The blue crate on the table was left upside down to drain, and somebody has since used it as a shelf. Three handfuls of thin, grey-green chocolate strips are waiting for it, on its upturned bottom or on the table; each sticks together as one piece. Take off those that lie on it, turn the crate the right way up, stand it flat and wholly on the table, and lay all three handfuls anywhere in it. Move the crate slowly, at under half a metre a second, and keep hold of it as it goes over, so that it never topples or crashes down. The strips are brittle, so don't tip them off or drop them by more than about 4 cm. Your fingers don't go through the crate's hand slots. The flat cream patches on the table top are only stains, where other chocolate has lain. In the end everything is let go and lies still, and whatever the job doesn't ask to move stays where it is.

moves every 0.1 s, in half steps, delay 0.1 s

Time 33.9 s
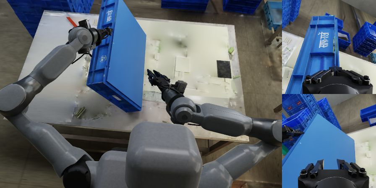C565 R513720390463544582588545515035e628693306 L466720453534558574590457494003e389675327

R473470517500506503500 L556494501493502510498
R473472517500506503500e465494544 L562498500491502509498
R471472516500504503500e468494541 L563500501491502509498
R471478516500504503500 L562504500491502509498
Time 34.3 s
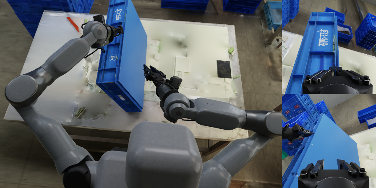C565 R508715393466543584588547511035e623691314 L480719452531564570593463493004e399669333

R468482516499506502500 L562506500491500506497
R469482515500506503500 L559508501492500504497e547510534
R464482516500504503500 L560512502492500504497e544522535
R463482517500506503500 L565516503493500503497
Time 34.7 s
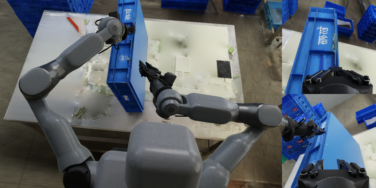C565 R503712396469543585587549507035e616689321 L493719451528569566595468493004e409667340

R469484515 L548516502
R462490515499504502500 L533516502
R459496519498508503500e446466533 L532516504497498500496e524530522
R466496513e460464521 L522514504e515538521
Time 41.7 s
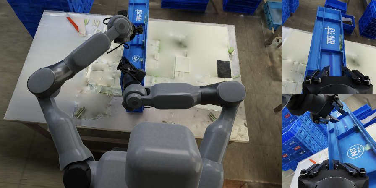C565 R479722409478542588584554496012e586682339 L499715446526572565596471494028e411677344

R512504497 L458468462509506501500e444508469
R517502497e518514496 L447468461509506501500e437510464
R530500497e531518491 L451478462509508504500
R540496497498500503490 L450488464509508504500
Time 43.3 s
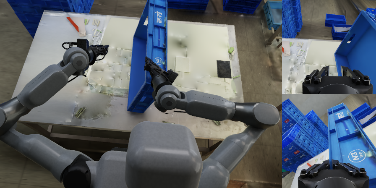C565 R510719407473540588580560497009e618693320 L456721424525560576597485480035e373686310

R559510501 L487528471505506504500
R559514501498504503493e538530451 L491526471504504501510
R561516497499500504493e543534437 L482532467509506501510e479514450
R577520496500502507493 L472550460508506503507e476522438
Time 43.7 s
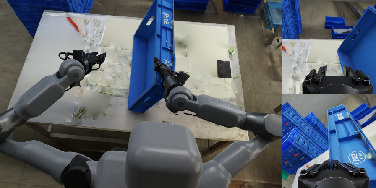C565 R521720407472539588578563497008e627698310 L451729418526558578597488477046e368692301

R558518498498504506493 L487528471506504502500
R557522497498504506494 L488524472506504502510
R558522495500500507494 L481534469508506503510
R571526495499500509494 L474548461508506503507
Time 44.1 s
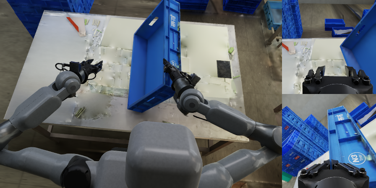C565 R532723407471537588574567497007e634702297 L445737412526555580596492474055e364696290

R554520494 L486530472506504502500
R552520496499502504495 L487530471503506502510
R556512498503500510496 L481534469508506503509
R570502502506502512496 L470548463506504502507
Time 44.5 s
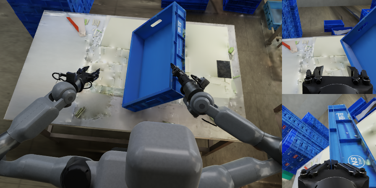C565 R541731405468539586571570495005e639704285 L439746406526552581596496471064e362701280

R560490506507506507497 L487532473503506502500
R560492509507506507497 L486528475502506501500
R563496509509504511497 L481534469502508501500
R576504508508504513497 L471548462500506503500
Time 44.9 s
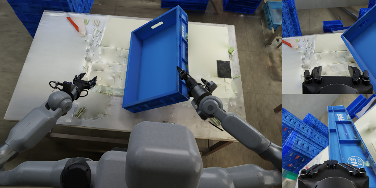C565 R550735404465537586566575495004e641704274 L434755400528551581595498468068e362705270

R560494509507504507497 L483528475
R560498509507506507497 L486528475497506500500
R561506507507504510497 L482534470496510502500
R571516507506504512497 L467548464495508504500
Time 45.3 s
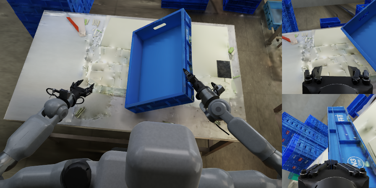C565 R559740403463533587561579496004e642704265 L429763394531553579593500464068e362707261

R559504508506506509497 L478530476498506503500
R552514510505506511497 L479530478496506502500
R547524510507504515497 L478536472496510502500
R553538509504504518497 L466548465493508503500
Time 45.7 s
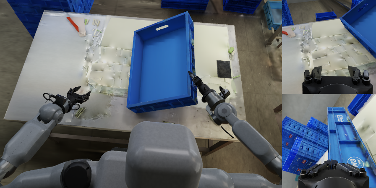C565 R567746403460529587553585496004e642703260 L424772387534557575591500459068e363708255

R540522507503504512497 L476530478496504502500
R527530507503504512497 L478528479496506502500
R516540509504502518497 L478536472496510502500e501484488
R514556508505502521497 L465548467495508504500e501482488
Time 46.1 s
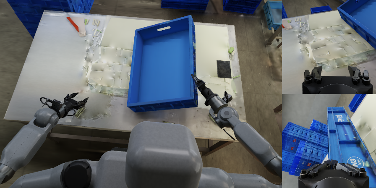C565 R572755404458523588543590496004e642704260 L419781381537561571589500454068e364707251

R507536507503502512497 L475530480496506505500
R498538506502500514497 L477528481496506502500
R494538508506500519497 L477536474496508502500
R496556509505500521497e494544533 L466548465494508505500
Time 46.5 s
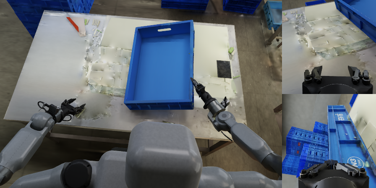C565 R573765404457517589531595497004e642707265 L414790375539564566586500450068e364704249

R493536507503500512497e494538518 L478530476496506502500
R494536505502500514497 L478530479496506502500
R497540508504500518497 L474540474495508504500
R499548509504500518497 L471546469495508504500
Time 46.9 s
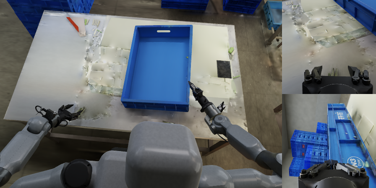C565 R572776404455511589519598497004e641714270 L408799368540568562584500446068e364703248

R495526506503500510497 L483522485
R498522506503500510497 L487516491497504500500
R501518508505500511497 L490516490497506500500
R504524508503500510497 L487520488498506503500
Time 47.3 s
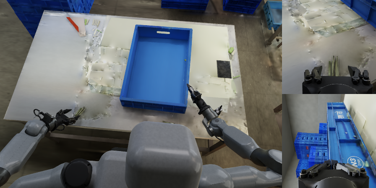C565 R572784404455506589510599498004e639719274 L404805363541570558582499443068e364702248

R503514507503500507497e491532499 L490512493
R503508507504500505497e492532494
R503504507504500505497 L504496505
R505504506504500505497 L504494508
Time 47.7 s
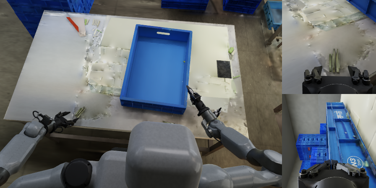C565 R573790404455504589505600498005e638725275 L402809361541572556581499442068e364702249

R504500508504500505496 L504492508
R504498508 L504492508
R504502508503500502497 L504492508
R508506506502500504497e494524491 L504492508
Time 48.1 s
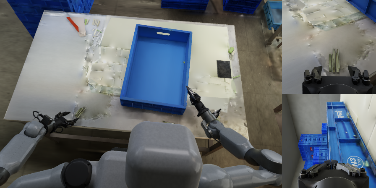C565 R573791404454501589501600499004e637728276 L402809361541572556581499441068e364702249

R506504505e495520489 L504494505
R508504503 L503496502
R508504503
R508504503
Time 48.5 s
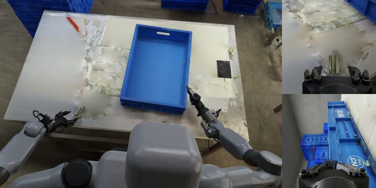C565 R573791405454499589499600500004e636730275 L402808361542571556581499441068e364702250

R508504503
R508504503
R506504502
R506504502
R506504502
R506504502
R506504502
R506504502
R506504502
R506504502500502497525 L506512509
R506504502500502497525 L511524518500502500500
R504502501500500500520 L518540526
R499492502502500501506 L519548529498502499500
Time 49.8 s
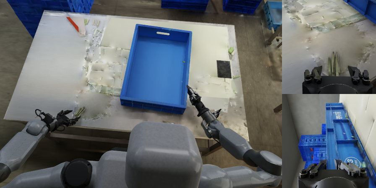C565 R574793405454501589501600499025e636730274 L405810364543571556580499440068e363702254

R516486492 L517544525
R530482482501498498500e510488470 L509538521499502502500
R546484474503496492500e513480462 L503524510499502502460
R554488470504496488500 L500512500499500502460
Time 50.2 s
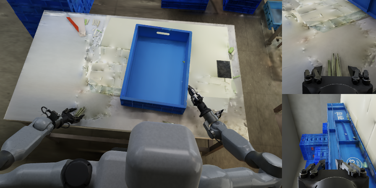C565 R577791403453501588501600500028e637728272 L408817370544571555579499439063e362702267

R554494467503494482500 L496506495500500500460
R552492466505490476500 L498504496500500500479
R546496464506488472500 L496506495497500500488
R544498467505488469500 L496506495497498500488
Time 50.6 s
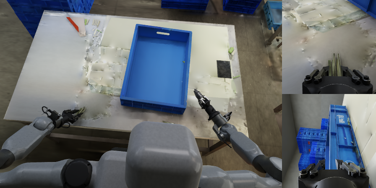C565 R585790396448505585515599503028e639722267 L409818370544571555579499438030e362702267

R540496469505486469500 L503480500500500500488
R540494469507486470500 L510454503
R537494473507488473500 L529434514501502498490
R533496475506490475500 L546428526503504500490
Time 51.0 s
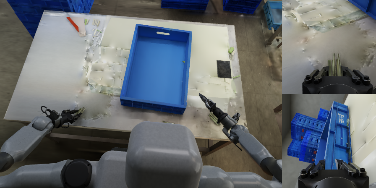C565 R592791389442514580535593509028e641715263 L409814369543572554579499439030e362703264

R526496482505492479500 L545440523
R525494483504492481500 L551450525504504498490
R523496482504492481500 L557456527
R524494480506492482500 L565452530501504498490
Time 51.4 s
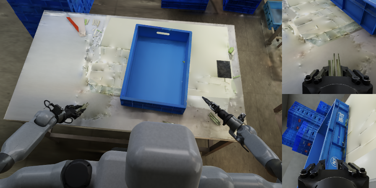C565 R596791385439521577547587514028e642711261 L417804373544572554578499438030e362703262

R517494487504494488500 L548464520
R518496489502494487500 L548468522503504500490
R518498486505492484500 L554470524
R523496482506492482500 L570458529503506500490
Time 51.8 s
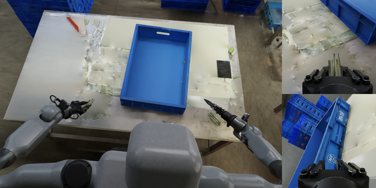C565 R600792381438526574555581519028e642708259 L427798377545572553577499437030e362703267

R518494489504494488500 L551468522
R517496487502494487500 L551468522
R516500485505492484500 L557468524501502498490
R519500484506492482500 L570458529501506498490
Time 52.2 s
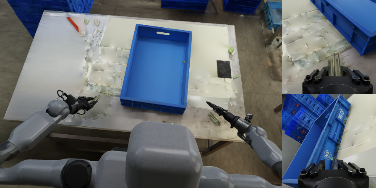C565 R603793377437531571563574523028e642706257 L437793381546572552576499435030e362703274

R514498491504494488500 L549470521
R515498489503494485508 L550470524
R518502486506492482509 L557470524503502500490
R519504484504492481506 L570462529503506500490
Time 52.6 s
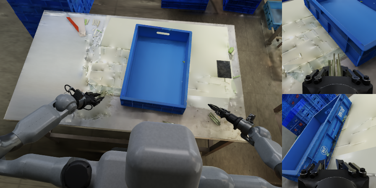C565 R606794374437536569569566529032e642704256 L448788386547572552575499434030e363701283

R513502489502494487500 L549474521
R514500491504494488506 L548478525
R513504485505492484506 L555482530501502498490
R517508483504492481505 L570480533
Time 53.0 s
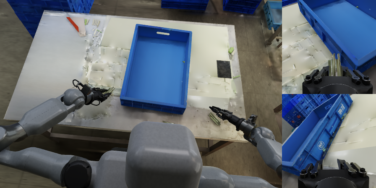C565 R609796371438542566574558533039e642702255 L459783390548572551574498432030e365700294

R513504489504494488500 L544488525
R511506488504494488507 L547492524502504501490
R515510483505492484506 L555498533e532476568
R517512480504492481500 L570496536e541472579
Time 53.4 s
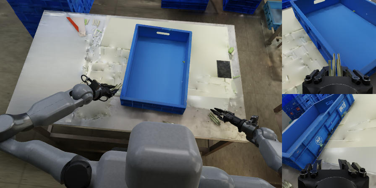C565 R611797369439546564578549539045e642700254 L469782395549571550572499431030e370698305

R511508485502494487500 L543498526
R509508484501494488506 L543498526501502498490
R513512482502492484506 L554498534501504498490
R517512480502492480505 L567498537
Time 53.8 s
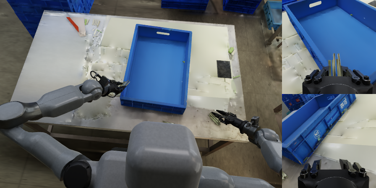C565 R614800365441552562581539544050e642698252 L480782401550571549571499430030e377694318

R511508485502494487500 L548498530e541482549
R511506485502494487507 L546500528e544480549
R514512481502492484506 L551502535502502501490
R516512477503490482500 L566500538
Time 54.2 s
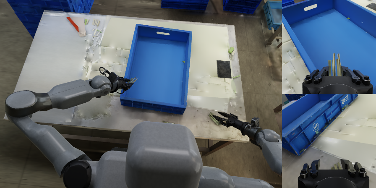C565 R617802362444557560583529548056e642696251 L491782406551571549570499429030e385692328

R511508485502494487500 L546502528
R511508485502494487506 L546508528500502500490
R512512479505492484506 L551516535
R516514477504490481505 L565518537501504498490
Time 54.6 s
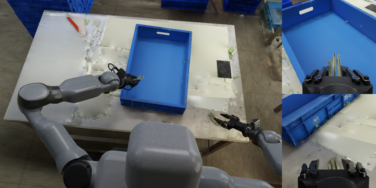C565 R619804359448561559582519554061e642694250 L501784412551572548569499428030e395692337

R510510483501494488500 L540512527e543496529
R509506487501496488507 L537518524e544498527
R511508485502494487506 L537524527
R509508484501494488505 L541526525500502500490
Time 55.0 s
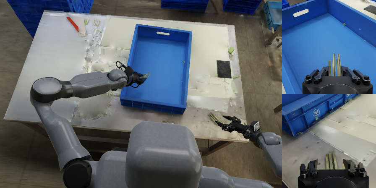C565 R622806356452566558581509558068e641692249 L511788418552571548568499427030e404693344

R509508487500496490500e499486504 L531520522
R503504492502496494500e499488504 L521508515
R503504490501496496500 L519508511
R504506491499498494500 L519508511
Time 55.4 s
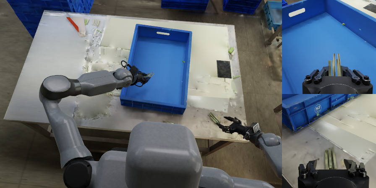C565 R623808354454568557580504560071e641690249 L516792421552571547568500426030e411696348

R505502494499498494500 L520508510498502499490
R502502494501498496500 L516506509
R504502495501498496500 L513506509
R502502494 L514506508
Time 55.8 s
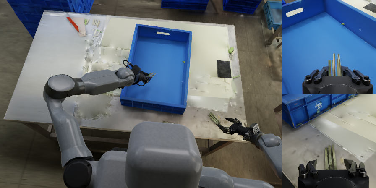C565 R624808353455569557579501561071e641689249 L519795423552572546567499426030e414697349

R502502494501498496500 L515504506
R502502497 L514504505
L510500503
L506498502
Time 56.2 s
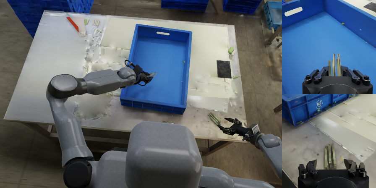C565 R625809353456570557579499562071e641688249 L520796424552572546567499426030e416698350

L504496501
L504496501
L504496501
L506496499
L504496501
hold
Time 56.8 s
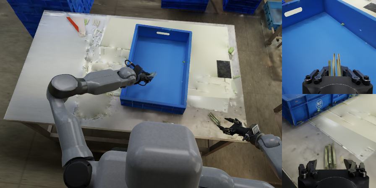C565 R625809352456570557579499562071e641688249 L521796424552572546567499426030e417699350

hold
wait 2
R491512509 L500524500
R484524518 L500548500
R473538530500498500500 L498572496
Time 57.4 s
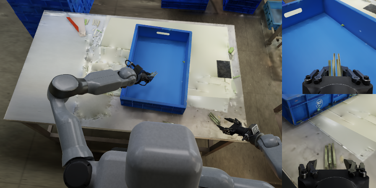C565 R624810353457570557579499562071e641690249 L522798424553571547567499426030e417700351

R469544539 L494578498
R469538539 L494572498
R473530534 L493566500
R486514522502498501460 L496548499e523508506
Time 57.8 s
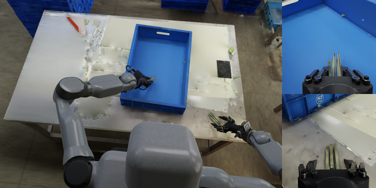C565 R619818359456571556578499563071e642697253 L522811424553571546567499426030e421707352

R495504511502500501460 L496534499e523498506
R499504502500500500460 L494516501502502501529
R497506498499500502476 L494504505502500501529
R497504498499500502487 L495502504502500501523
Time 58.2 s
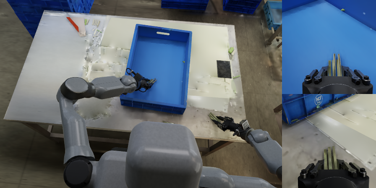C565 R618819361456570557578498563032e642700254 L522817424553571546567498425043e424708353

R497504498499500502487 L494502501500500500506
R497504498497500500487 L496502499
R497504498 L494502501
R497504498 L497502500
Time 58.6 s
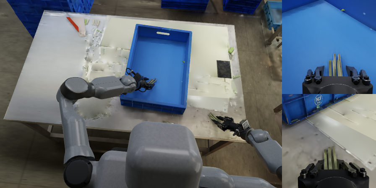C565 R618819361456570557578499563032e642700254 L522817424554571546567498425058e424708352

R497504498
R497504498
R493480503500504500490
R489456505500506500490
R479428519502510501490 L498474496500504500500
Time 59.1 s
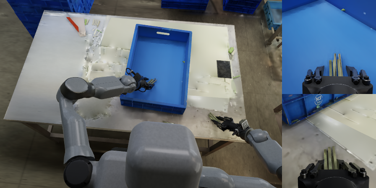C565 R617818361456570556579500562032e642698253 L521817424553571546567499425058e424707352

R477410535504514498490 L497450490500510500500e488452499
R456404547504514498490 L501422478502516501500e479432495
R445404552503514500490 L507412463502520501500
R434406561504514501490 L513410441500522500500
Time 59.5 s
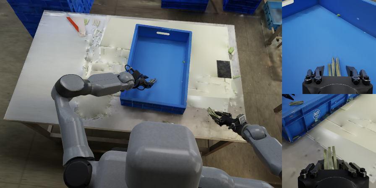C565 R610804366463572559585500553032e641692249 L521807421556571542561499421058e420699352

R429408564507514500490 L518412424500524500500
R432424559507512500490 L519430422500522500506
R438440551504510501490 L517448429498518499506
R445448549503508502490 L515458432498516499500
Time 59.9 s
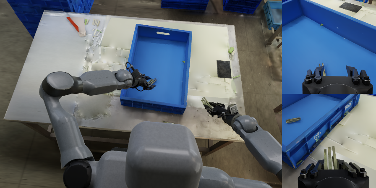C565 R599790376470571563590499544032e641693249 L523791408562571534549499413061e414688348

R461460536505504504490 L509472457500510500500
R463470540504506501490 L510480453500510500500
R462476546503510500490 L511482437500514500500
R439466557505508504490 L515478425500516500500
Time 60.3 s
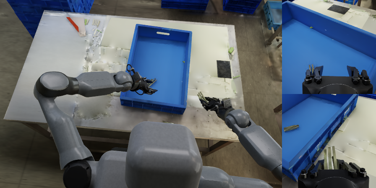C565 R592786382474572565592499538032e642699253 L525786398564571529541499409063e411684346

R441474561503508502490 L516486423500516500500
R441480564503508502490 L515492422500516500500
R439484564505508504490 L513496421500516500500
R457486545505506504490 L510496445500510500500
